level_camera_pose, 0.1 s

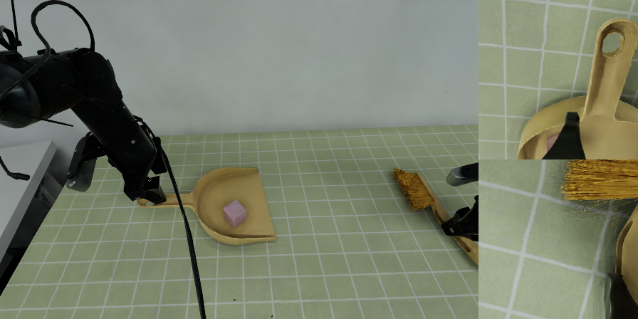R 395 464 247, -11 95 31, 97 3 26, 22. L -159 369 292, 17 98 6, -16 -3 99, 59. Camera 484, -2 73 68, 100 3 0
R599616312489595531597503526022 L460592323517598506484497599059

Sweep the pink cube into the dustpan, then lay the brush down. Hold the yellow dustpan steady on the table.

R599617311490595530597502525000 L460592323517598506484497599060
